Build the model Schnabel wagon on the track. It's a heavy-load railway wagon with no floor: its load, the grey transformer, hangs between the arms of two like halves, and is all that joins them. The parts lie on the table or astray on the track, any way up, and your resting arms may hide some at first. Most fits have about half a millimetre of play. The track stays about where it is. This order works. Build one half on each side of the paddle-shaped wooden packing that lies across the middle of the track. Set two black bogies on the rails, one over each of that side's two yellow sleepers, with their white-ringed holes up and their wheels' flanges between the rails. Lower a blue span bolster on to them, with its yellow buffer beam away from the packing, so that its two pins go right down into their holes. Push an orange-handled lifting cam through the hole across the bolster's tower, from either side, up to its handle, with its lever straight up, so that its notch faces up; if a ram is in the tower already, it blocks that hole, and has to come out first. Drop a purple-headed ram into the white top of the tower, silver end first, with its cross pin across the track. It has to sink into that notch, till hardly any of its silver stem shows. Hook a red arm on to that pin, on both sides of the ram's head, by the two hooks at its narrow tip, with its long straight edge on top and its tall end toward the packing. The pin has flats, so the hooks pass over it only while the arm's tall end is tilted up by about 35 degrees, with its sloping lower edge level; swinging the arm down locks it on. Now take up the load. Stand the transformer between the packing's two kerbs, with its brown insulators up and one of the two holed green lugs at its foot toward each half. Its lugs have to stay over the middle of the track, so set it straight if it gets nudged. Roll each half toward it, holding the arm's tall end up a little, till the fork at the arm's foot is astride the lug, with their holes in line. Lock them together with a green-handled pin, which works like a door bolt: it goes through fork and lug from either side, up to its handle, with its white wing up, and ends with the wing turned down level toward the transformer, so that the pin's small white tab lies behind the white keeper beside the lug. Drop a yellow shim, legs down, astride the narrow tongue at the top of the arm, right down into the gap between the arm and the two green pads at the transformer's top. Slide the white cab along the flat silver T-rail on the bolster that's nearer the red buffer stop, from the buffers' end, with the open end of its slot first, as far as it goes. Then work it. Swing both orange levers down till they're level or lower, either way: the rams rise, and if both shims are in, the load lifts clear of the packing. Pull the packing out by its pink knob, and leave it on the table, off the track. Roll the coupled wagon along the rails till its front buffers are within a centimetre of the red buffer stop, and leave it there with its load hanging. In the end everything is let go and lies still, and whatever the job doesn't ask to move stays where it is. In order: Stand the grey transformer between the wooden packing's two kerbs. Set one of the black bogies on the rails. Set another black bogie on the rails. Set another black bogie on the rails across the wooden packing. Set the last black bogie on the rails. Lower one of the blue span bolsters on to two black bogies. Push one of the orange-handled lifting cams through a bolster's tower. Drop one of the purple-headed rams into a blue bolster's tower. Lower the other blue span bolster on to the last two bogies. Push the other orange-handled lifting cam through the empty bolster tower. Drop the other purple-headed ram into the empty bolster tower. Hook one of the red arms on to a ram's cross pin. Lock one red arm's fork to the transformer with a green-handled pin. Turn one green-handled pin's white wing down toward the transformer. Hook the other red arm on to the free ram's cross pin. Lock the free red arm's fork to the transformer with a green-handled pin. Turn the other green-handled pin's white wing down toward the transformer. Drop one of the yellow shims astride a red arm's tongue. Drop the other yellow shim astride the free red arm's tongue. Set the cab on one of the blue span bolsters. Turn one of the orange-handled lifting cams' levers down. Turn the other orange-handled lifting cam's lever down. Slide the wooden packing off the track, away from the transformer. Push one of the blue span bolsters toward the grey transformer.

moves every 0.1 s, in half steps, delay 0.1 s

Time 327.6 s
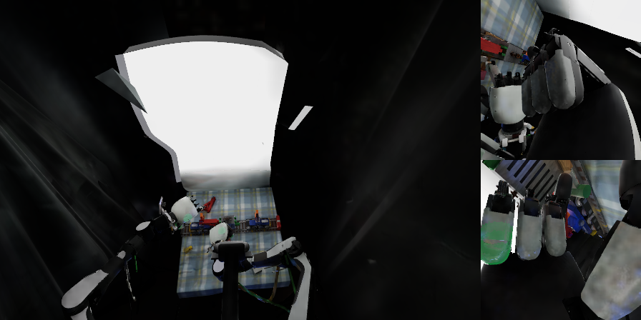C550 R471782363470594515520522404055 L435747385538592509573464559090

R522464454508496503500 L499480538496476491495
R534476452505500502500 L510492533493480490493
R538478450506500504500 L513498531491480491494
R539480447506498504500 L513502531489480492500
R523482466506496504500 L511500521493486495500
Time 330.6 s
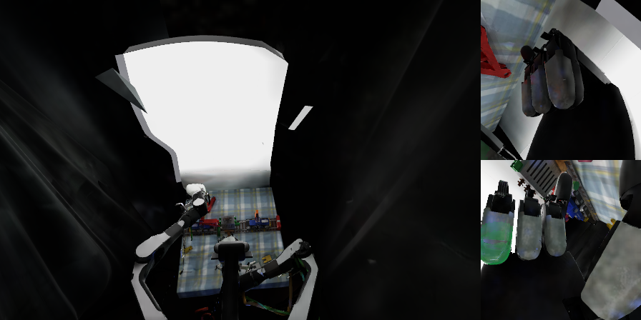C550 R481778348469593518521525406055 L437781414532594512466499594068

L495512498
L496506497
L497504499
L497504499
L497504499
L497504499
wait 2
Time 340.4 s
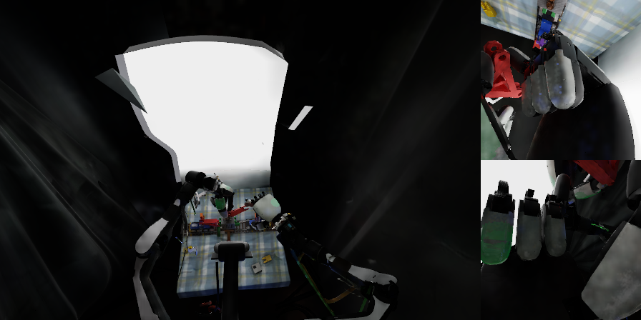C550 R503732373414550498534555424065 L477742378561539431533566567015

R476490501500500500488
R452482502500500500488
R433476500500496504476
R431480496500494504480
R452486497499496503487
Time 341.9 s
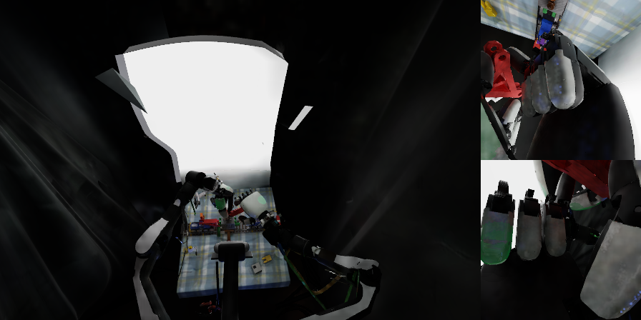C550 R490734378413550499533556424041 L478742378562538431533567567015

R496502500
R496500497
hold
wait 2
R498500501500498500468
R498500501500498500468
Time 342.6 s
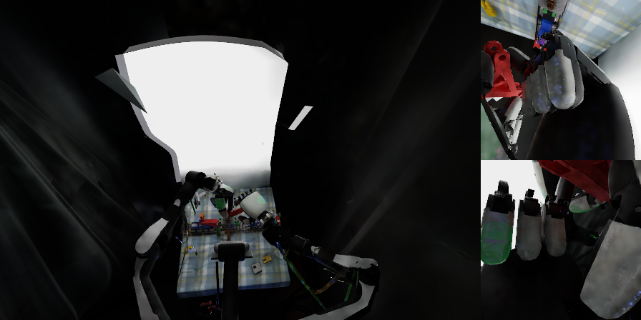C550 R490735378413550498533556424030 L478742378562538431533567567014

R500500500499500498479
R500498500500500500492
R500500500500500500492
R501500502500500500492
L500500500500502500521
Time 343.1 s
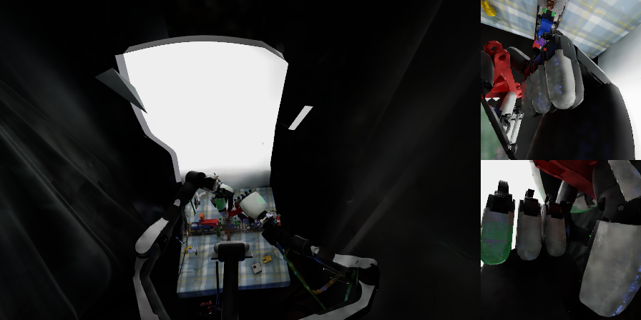C550 R490735378414550498534555424018 L478742379562538431533566567014

L500500500500502500521
L502498499500500500516
L498500501500500500510
L498500501500500500507
L498500501500500500506
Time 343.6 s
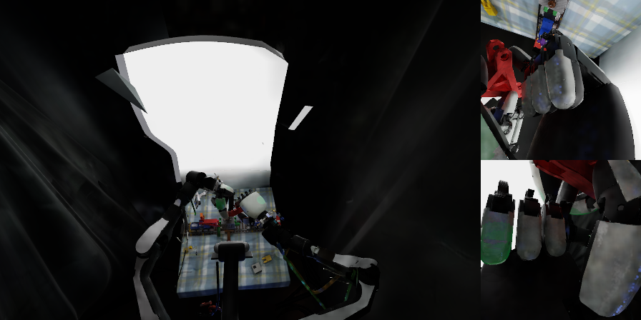C550 R490735378414550498534555424018 L478742378561538431534566567025

L498500501500500500505
L498500501500500500505
L488494513
L480486523
L474480533
L478480531
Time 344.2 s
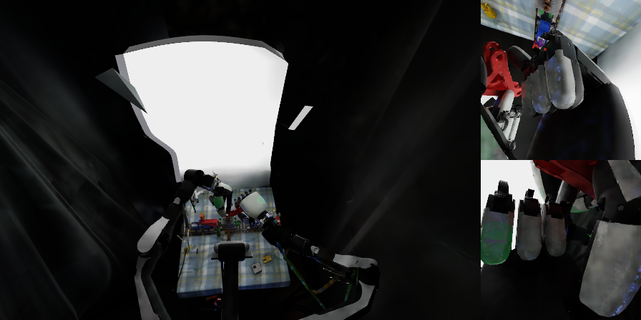C550 R490735378414550498534555424018 L474741382560539430534567566026

L484482526
L488484521
L491486518
L494488514
L495490512
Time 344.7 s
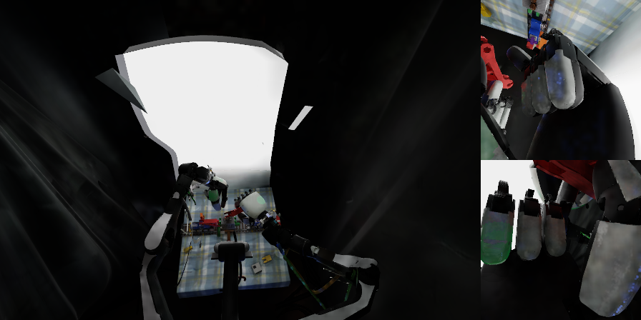C550 R490735378414550498534555424018 L470738386561538431533567567026

L496492511
L496492511
L496490511
L499492507
L504494503
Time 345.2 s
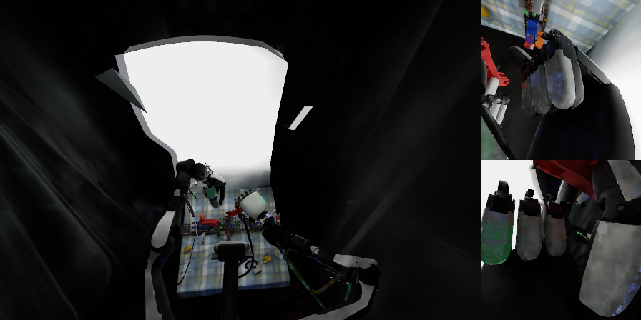C550 R490735378414550498534555424018 L468737389561538431533567567026

L504498500
L504498500
L504498500
L503498501
hold
hold
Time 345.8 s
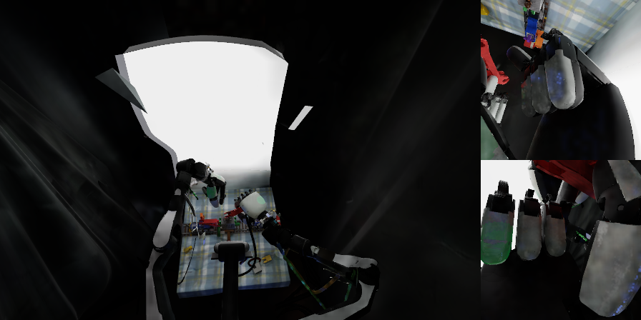C550 R490735378414550498534555424018 L468737389561538431533567567026

hold
hold
R509516504487506504490 L513508509512508505511
R519532511473510509490 L526516516522516509511
R526540516468512512490 L535518521528520511527
R528542520469512509490 L537518520528522511524
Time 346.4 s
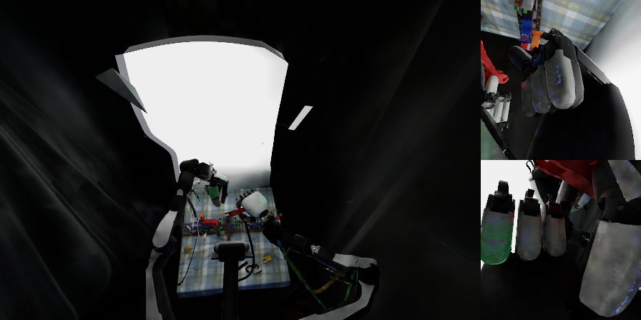C550 R492739380411544496527546415018 L472738392554548431536560571035

R528542520469512509490 L533518522529520513537
R527540518469512509490 L535520521529520513530
R527542518469512509490 L536520518526522512538
R525540519467512510490 L536522518526522512530
R525542519467512510490 L535522521526520512525
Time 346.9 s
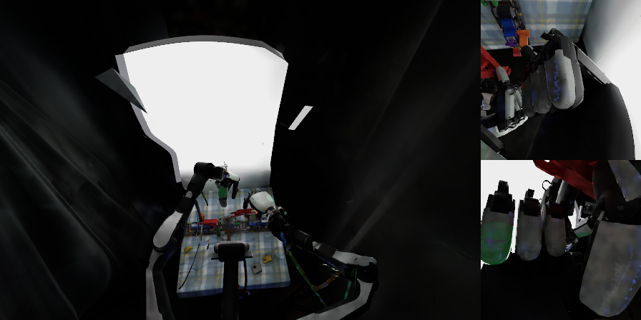C550 R498748384406535494515523404018 L479742397537569438543546577077

R524540517468512512490 L538522519526522512517
R523540515471510510490 L536520518526520512511
R521536514477508507490 L531518513522518509508
R516530510482506504490 L525516510517514507506
R509526504489504501490 L513510504509506504505
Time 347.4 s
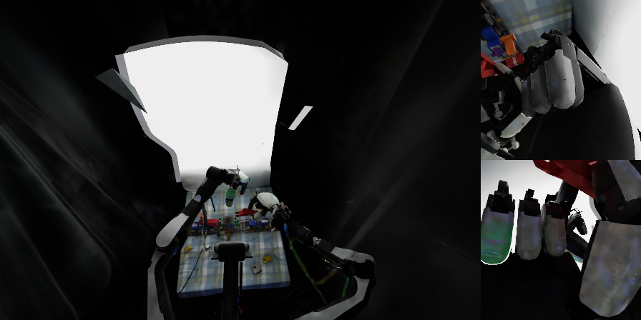C550 R503756388403526495505502400018 L486745402523583449551535578089

R503522501 L504508500
R499520498 L500504500
R499518498 L498504501
R500520500 L498504501
R500520500 L498504501
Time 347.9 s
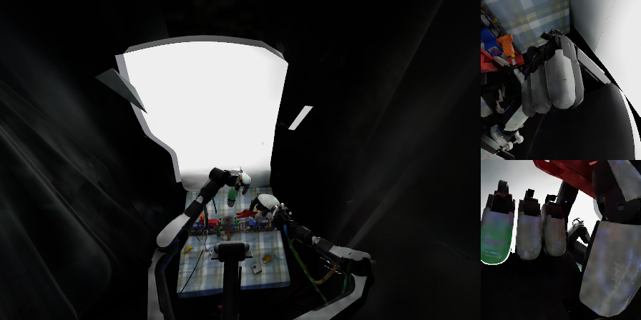C550 R504761388403525496505500400018 L487745402521584450552534578089

R500516500 L497504499
R500508500
hold
hold
hold
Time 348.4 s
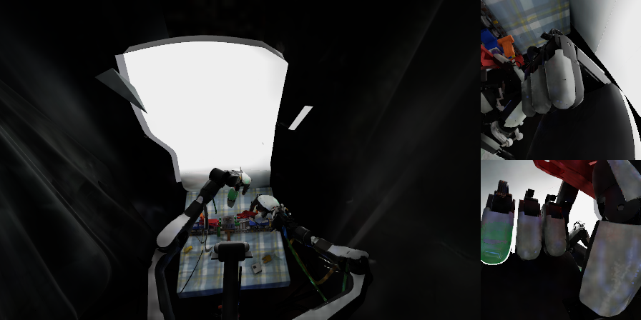C550 R504762388403526495505500400018 L487746402521584450552534578089

hold
R498500496497500499490
R497498495493502499490
R496496496
R494494496
R499502498
R503510501
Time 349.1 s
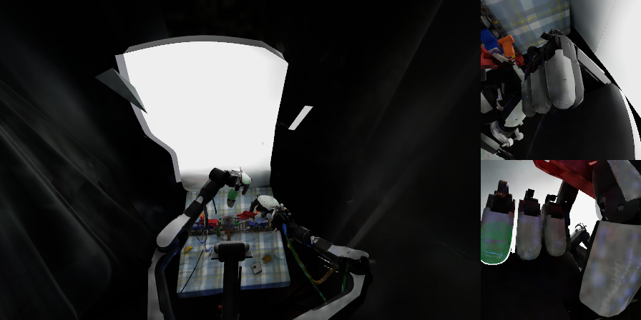C550 R503763388403526496504497400018 L487746402521584450552534578090

R503514501
R502516499
R500514500
R500514500
R500514500
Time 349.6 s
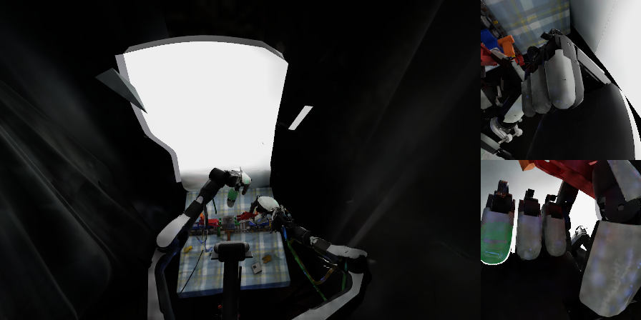C550 R504765388403526496504497400018 L487746402521584450552534578090

R500514500
R500514500
R500514500
R500510500
R500506500
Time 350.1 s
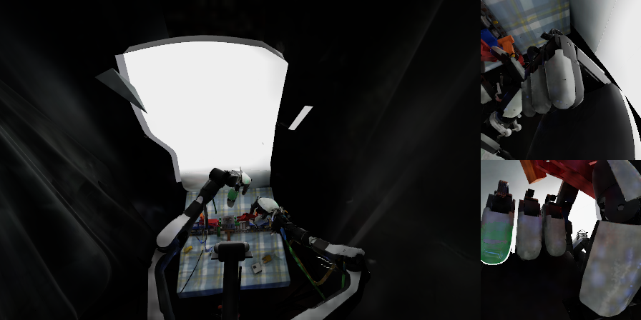C550 R504768388403526495504497400018 L487746402521584450552534578090

hold
hold
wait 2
R507500501500502496490
R513502500500504491490
R506504499500502487490
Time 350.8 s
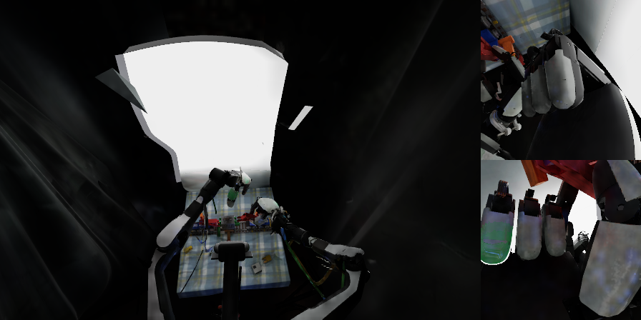C550 R504769388404529497503497400018 L487746402521584450552534578090

R496508496498500483490
R490508494499500480490
R488506495499500480490
R485506496500500478490
R486506498499500476490
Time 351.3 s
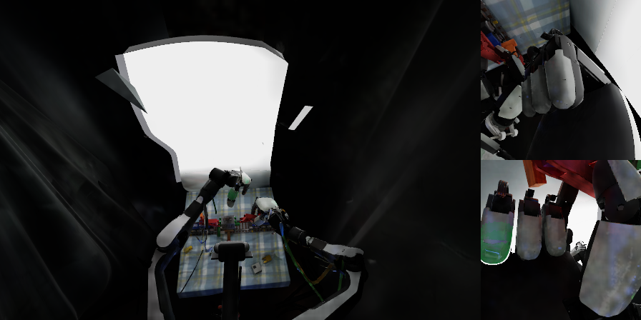C550 R506771388413548499501498400018 L487746402521584450552534578090

R485506496499500476490
R482504496499500476490
R485504496500500473490
R482506496498500474490
R482506496499500476490
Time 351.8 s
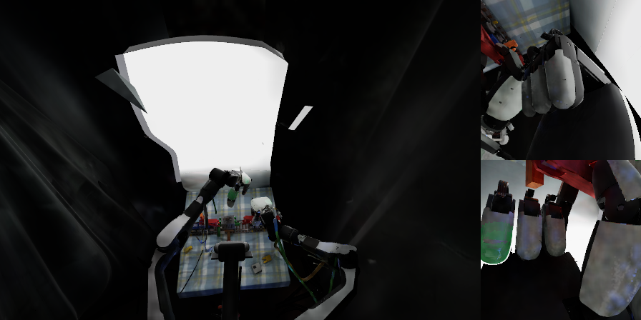C550 R506774388428570499500498400018 L487746402521584450552534578090

R483504497500500478490
R486502498500500487490
R488498499
R493498499
hold
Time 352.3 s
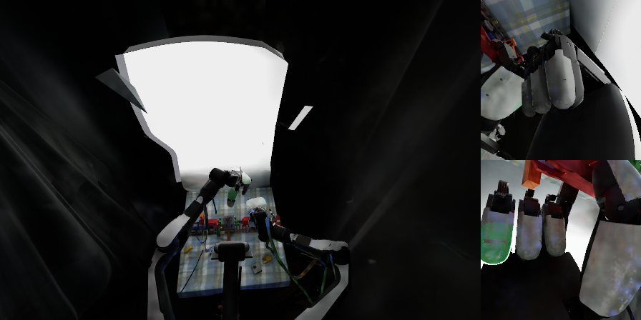C550 R504775388436577499499498400018 L487746402521584450552534578090

hold
hold
R501498497500498504490
R504500496499498507490
R496500497
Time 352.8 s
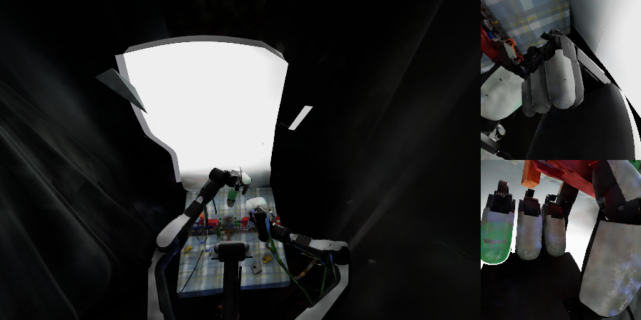C550 R503774388434575498500498400018 L487746402521584450552534578090

R491500500
R484500499
R479502497
R481500498
R483500497
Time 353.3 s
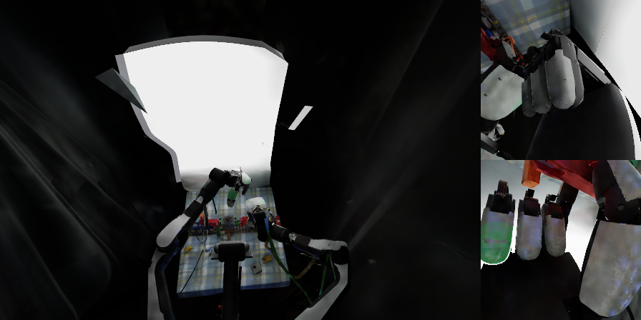C550 R501774388434575499500498400018 L487746402521584450552534578090

R484500499
R486500498
R483500497
R481500498
R483500497
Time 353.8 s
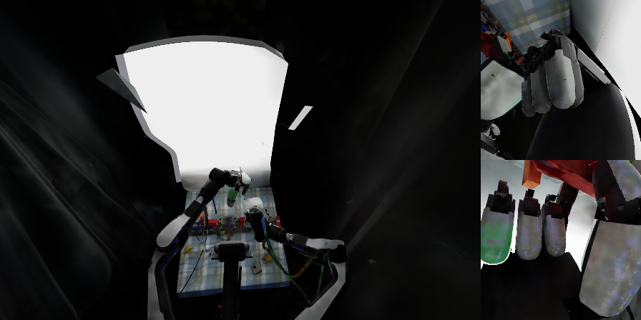C550 R498775388434575499499498400018 L487746402521584450552534578090

R487500497
R493500499
hold
hold
hold
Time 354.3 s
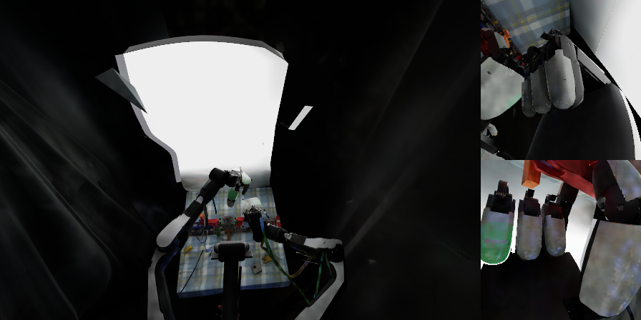C550 R497775388434575499500498400018 L487746402521584450552534578090

R497500499501500502522
R499500498501500502522
R499502498500500500516
R502502499499500498510
R502500499500500500507
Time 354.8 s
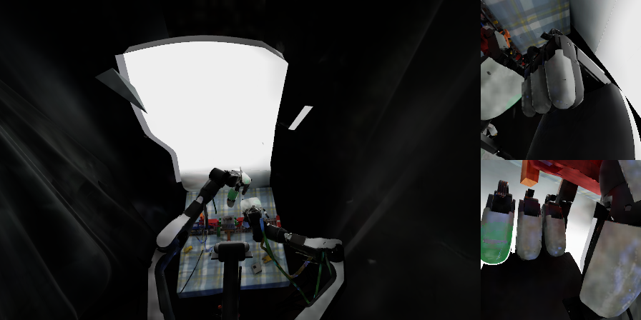C550 R496775387434575498500498400029 L487746402521584450552534578090

R502500499500500500506
R503500501500500500505
R501500502500500500505
R501500502500500500505
R503500501500500500505
R500500500500500500505
R500500500500500500505
R502466499
R504434500
R521420485513494504505
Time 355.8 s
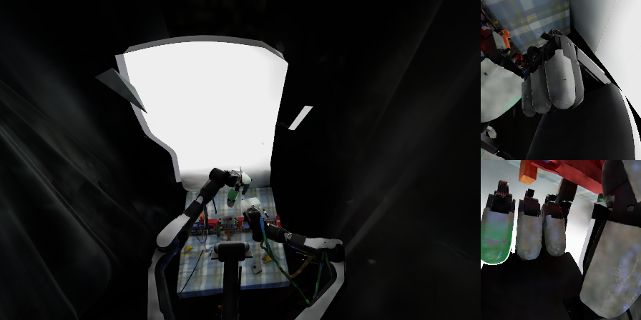C550 R496770387434575497501497400030 L487746402521584450552534578090

R544430467523488506505
R550456457526480503508
R546470462529476499508
R535482462526470494510
R525486461524468490509
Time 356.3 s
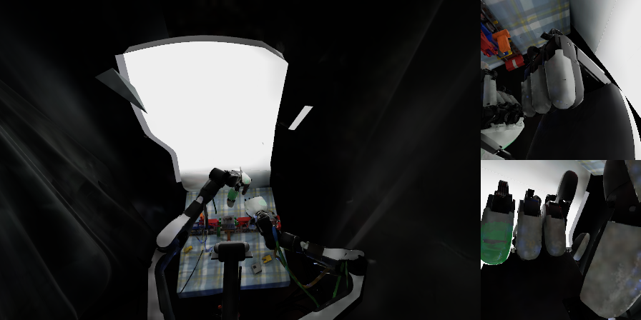C550 R502758379432573501520520404034 L487746402521584450552534578090

R520488463521468488510
R517492467518466487509
R513494469515466486510
R514498470515468481508
R508496471514468479509
